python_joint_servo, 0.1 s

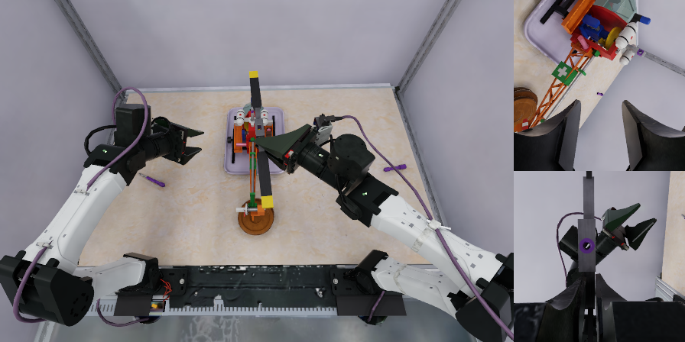R joints 40 58 45 14 -10 89, 244 -17 349, 64 77 0, 0 0 -100, 10. L joints -13 68 62 -33 12 -83, 327 162 243, 68 -38 -62, 58 -25 78, 45. Camera -114 -18 855, 49 2 -87, 0 -100 -2
right.servo_j([0.702, 1.021, 0.787, 0.244, -0.168, 1.557])
right.gripper.move(0.010)
left.servo_j([-0.218, 1.189, 1.080, -0.578, 0.213, -1.442])
left.gripper.move(0.045)

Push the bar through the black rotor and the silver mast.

right.gripper.move(0.000)
left.servo_j([-0.275, 1.228, 1.124, -0.740, -0.070, -1.438])
